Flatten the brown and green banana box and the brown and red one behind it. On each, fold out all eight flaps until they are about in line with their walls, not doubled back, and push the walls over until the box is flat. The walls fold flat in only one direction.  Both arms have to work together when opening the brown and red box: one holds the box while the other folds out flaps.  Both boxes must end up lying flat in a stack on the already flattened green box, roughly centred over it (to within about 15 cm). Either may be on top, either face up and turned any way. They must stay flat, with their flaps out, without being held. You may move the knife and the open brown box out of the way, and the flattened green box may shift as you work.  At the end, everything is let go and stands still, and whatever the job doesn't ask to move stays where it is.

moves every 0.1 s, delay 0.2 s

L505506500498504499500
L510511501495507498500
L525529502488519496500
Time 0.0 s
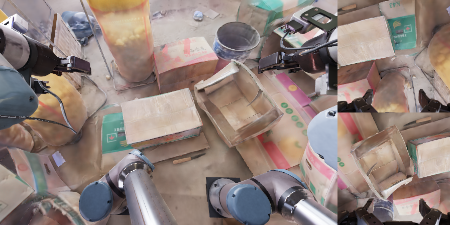C565 R571584325499588548400498502088 L419586326501588548400501500088

L538544504482529494500
L548555504477537492500
L555563504474542491500
L558567504472545490500
L560569503472546490500
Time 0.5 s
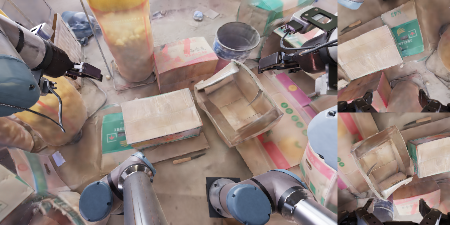C565 R571584325499588548400498502088 L428597327516594531403508525088

L562571503471548489500
L564573503470549489500
L563573503470549489500
L562572504470549489500
L562573504469549489500
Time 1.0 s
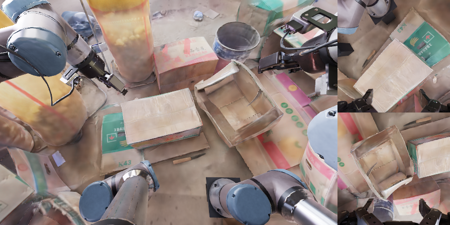C565 R571584325499588548400498502088 L447619327531595489428531562088

L563574504469550489500
L560573503471546490500
L556571503474541491500
L548568501481531493500
L542566499487522495500
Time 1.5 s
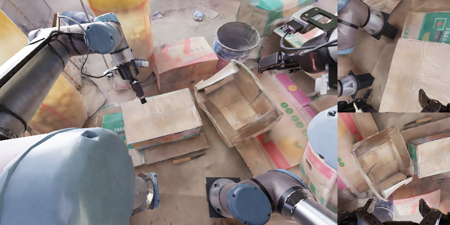C565 R571584325499588548400498502088 L467643328522580443471561574088

L535564498492513497500
L531563497496507498500
L525553497498503499500
L520543497
L513528498
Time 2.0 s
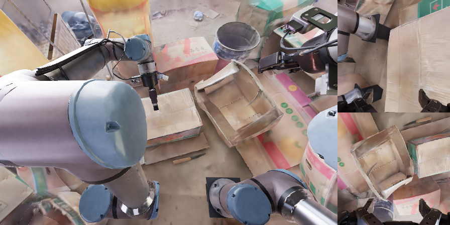C565 R571584325499588548400498502088 L477660327515574434483568572088

L508517498
L504510499
L502505499
L501503500
L501502500
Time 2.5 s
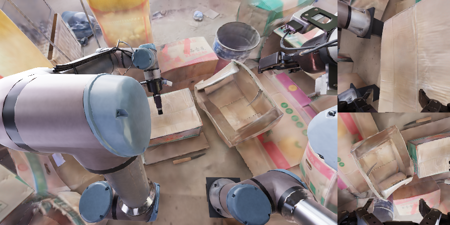C565 R571584325499588548400498502088 L480666327515573434484568572088

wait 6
L500502499
L500505499
L501513498
L501520496
L501523496
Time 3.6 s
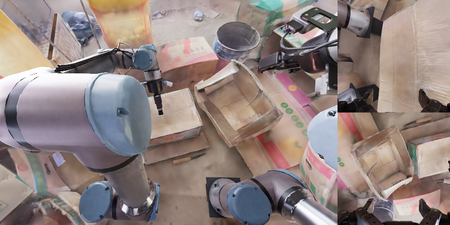C565 R571584325499588548400498502088 L480668327515573434484568571088

L501523496
L501521497
L501519497
L501516498
L500515498
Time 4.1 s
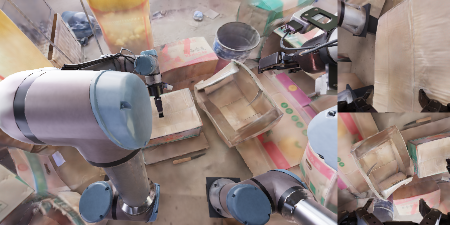C565 R571584325499588548400498502088 L480674325515573434484568571088

L500514498
L500513498
L500511499
L500509499
L500506499
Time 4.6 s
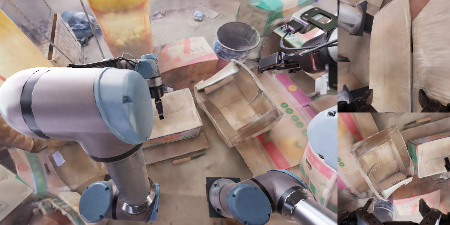C565 R571584325499588548400498502088 L480679325515573434484568571088

L500504500
L500503500
L500503500
L500502501
L500502501
L500502501
L500502501
L500502501
L500502501
L500502501
L500502501
L500502501
L500502500
L500501500
L501501498
L501500495
L503500491
L504500487
L504499483
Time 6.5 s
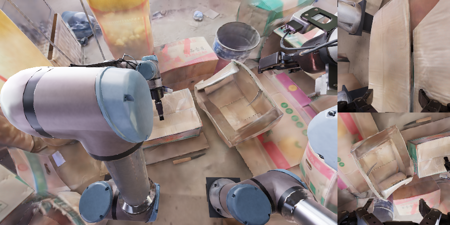C565 R571584325499588548400498502088 L481680324515574434484568572088

L505499481
L500500500
hold
L498500509
L498500509
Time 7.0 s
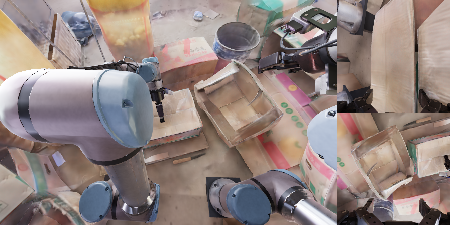C565 R571584325499588548400498502088 L481680321515573434484568571088

L498500508
L498500506
L498500505
L498501505
L498501504
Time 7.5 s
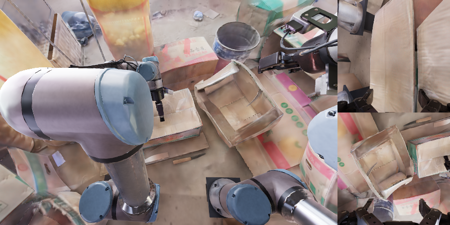C565 R571584325499588548400498502088 L481679323515573433484569571087

L498501504
L498500504
L498500504
L498499503
L498499503
L499498500
L500498498
L500498495
L501498491
L502496490
L502493490
L502489492
L502485493
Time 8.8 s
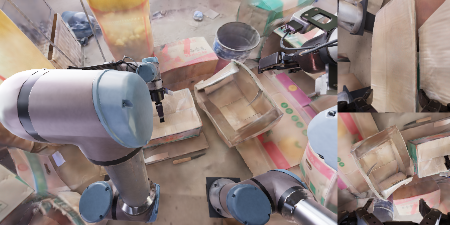C565 R571584325499588548400498502088 L481679321515573433484568571088

L501486495
L501487496
L501490498
L500493498
L500496499
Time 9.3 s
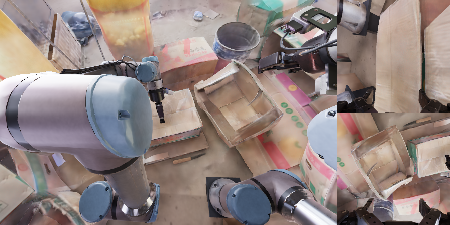C565 R571584325499588548400498502088 L482676319515573433484568571088

L500497500
L500498500
L500498500
hold
hold
hold
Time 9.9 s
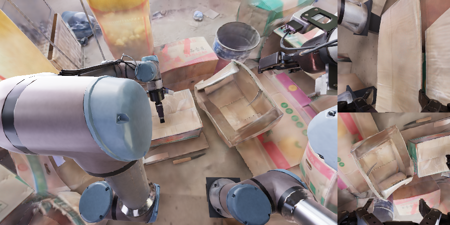C565 R571584325499588548400498502088 L482675319515573434484568571088

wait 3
L500502501
L500503501
L500506500
L501509499
L501508495
L502506492
L502499490
L503493490
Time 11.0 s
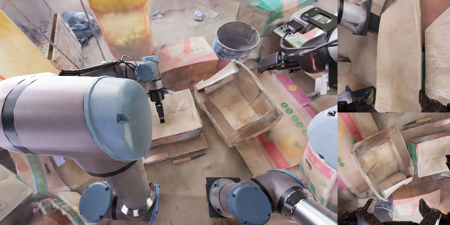C565 R571584325499588548400498502088 L482676319515574434484568572088

L502484491
L502477492
L502470491
L503464490
L504462488
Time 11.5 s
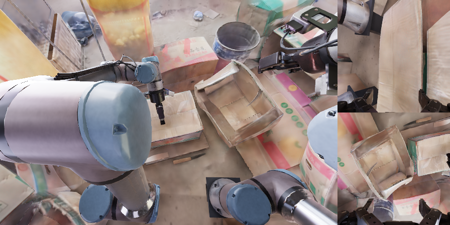C565 R571584325499588548400498502088 L482671315515573434484568571088

L504462487
L504469488
L503475490
L502484493
L501490496
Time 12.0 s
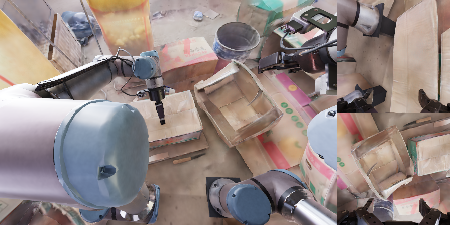C565 R571584325499588548400498502088 L483661312515573433484568571088

L501495498
L500497500
hold
hold
hold
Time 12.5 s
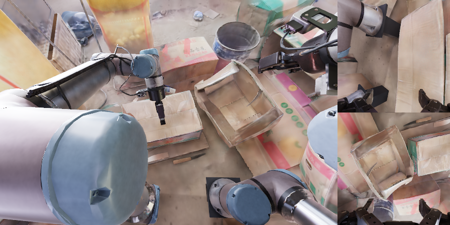C565 R571584325499588548400498502088 L483659311515573434484568571088

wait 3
L496504503
L492508505
L483515512
L476523517
L471529521
L468533523
L473535518
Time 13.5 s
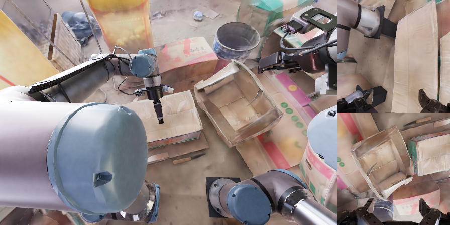C565 R571584325499588548400498502088 L480663314515573434484568572088

L480536512
L487533506
L493531500
L497526497
L499522495
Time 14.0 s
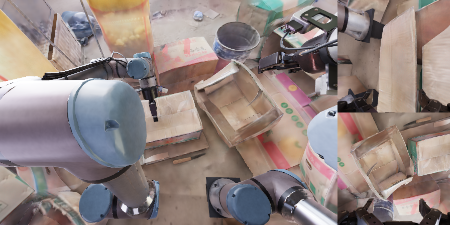C565 R571584325499588548400498502088 L473672319515574434484568572088

L500517493
L501514491
L501510489
L502507487
L503506486
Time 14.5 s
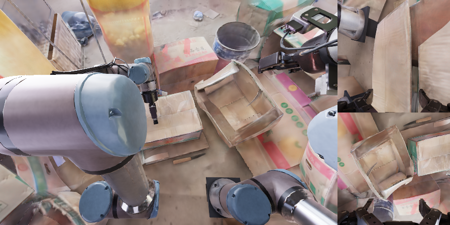C565 R571584325499588548400498502088 L473678318515574434484568572088

L503504487
L503503489
L502503491
L502502494
L501502496
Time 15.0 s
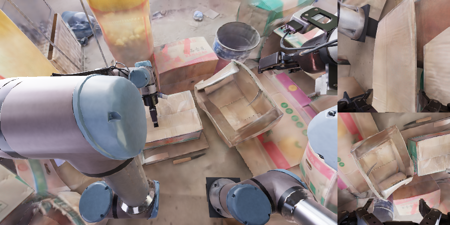C565 R571584325499588548400498502088 L474679314515573434484568572088

L501501497
L501501498
L501500498
hold
hold
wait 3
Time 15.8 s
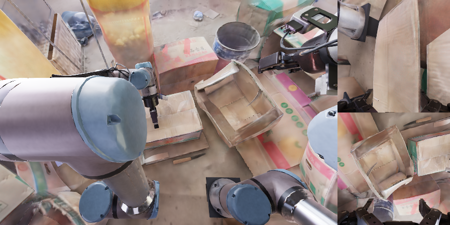C565 R571584325499588548400498502088 L474679313515573434484568571088

hold
L500498500
L500495499
L500488497
L500482496
L501470493
L502460491
L503453486
L505449482
L507448474
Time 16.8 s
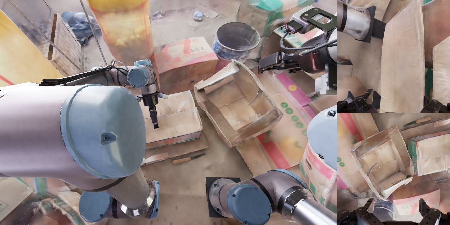C565 R571584325499588548400498502088 L474670310515573434484568571088

L508449468
L509454461
L510460456
L511467450
L512473447
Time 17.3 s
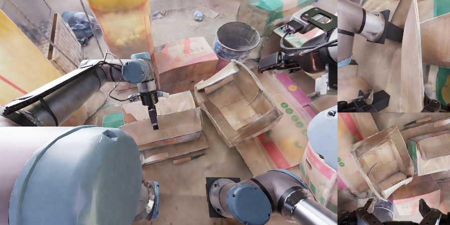C565 R571584325499588548400498502088 L476655301515573434484568572088

L510478459
L507481472
L500483506
L493483536
L488485564503501501500
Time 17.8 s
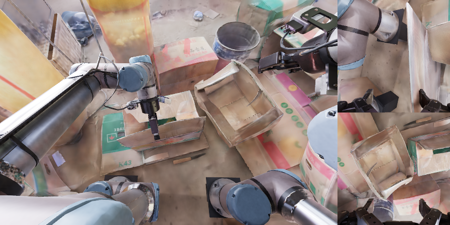C565 R571584325499588548400498502088 L479649290515573434484568572088

L484488582505501501500
L485496580515501504500
L487502572525501506500
L490509562537501510500
L493513553546501512500
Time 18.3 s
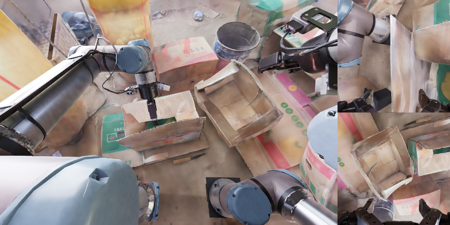C565 R571584325499588548400498502088 L476646312513581442483559579088

L495515545551501513500
L496516541554501513500
L497524534554501513500
L497532527554501513500
L498542518550500512500
